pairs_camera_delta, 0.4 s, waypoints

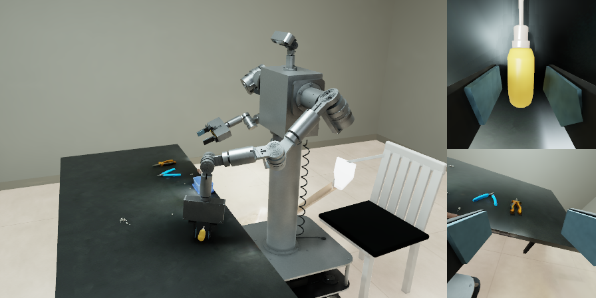R -120 -64 2297, -88 45 -16, -42 -55 72, 82. L -81 326 1543, -8 93 35, 99 10 -4, 47. Camera 854, 0 -94 -34

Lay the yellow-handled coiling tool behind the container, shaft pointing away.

R: position x=+1 y=+2 z=+1 | L: position x=+0 y=+2 z=+1 rotation rx=+0.0 ry=+0.0 rz=-0.1 grip=-1
